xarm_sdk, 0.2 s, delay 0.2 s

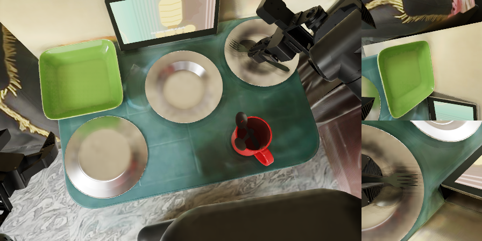R 500 -239 28, 29 36 -89, 78 -63 -1, 10. L 366 331 135, 78 -24 -59, -27 -96 3, 94. Camera 149 43 783, 26 -5 -96, -20 -98 0
right.set_servo_cartesian([499.6, -238.7, 28.2, -179.6, -27.3, 50.8])
right.set_gripper_position(86)
left.set_servo_cartesian([366.4, 331.2, 134.9, 177.0, -54.1, -13.2])
left.set_gripper_position(850)

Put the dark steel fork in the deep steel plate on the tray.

right.set_servo_cartesian([490.5, -196.5, 69.9, -179.7, -27.9, 53.2])
right.set_gripper_position(0)
